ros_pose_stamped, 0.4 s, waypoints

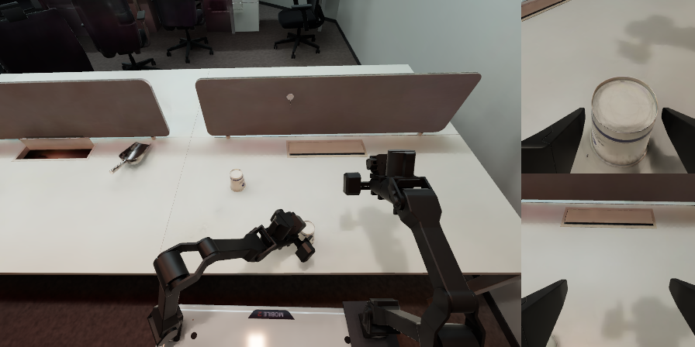R 358 -309 285, 77 0 -64, 1 -100 1, 86. L 286 -128 79, 46 -72 -53, -84 -54 0, 64. Camera -97 8 890, 62 2 -78, -1 -100 -3
right_pose: {position: {x: 0.3581, y: -0.3087, z: 0.2853}, orientation: {x: 0.907, y: 0.005, z: 0.422, w: 0.001}}
right_gripper: {position: 0.0858}
left_pose: {position: {x: 0.2862, y: -0.1279, z: 0.0793}, orientation: {x: 0.766, y: -0.421, z: 0.426, w: 0.233}}
left_gripper: {position: 0.0639}

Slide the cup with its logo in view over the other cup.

right_pose: {position: {x: 0.3581, y: -0.3087, z: 0.2851}, orientation: {x: 0.907, y: 0.005, z: 0.422, w: 0.001}}
left_pose: {position: {x: 0.2958, y: -0.1422, z: 0.0593}, orientation: {x: 0.765, y: -0.421, z: 0.426, w: 0.234}}
left_gripper: {position: 0.0637}
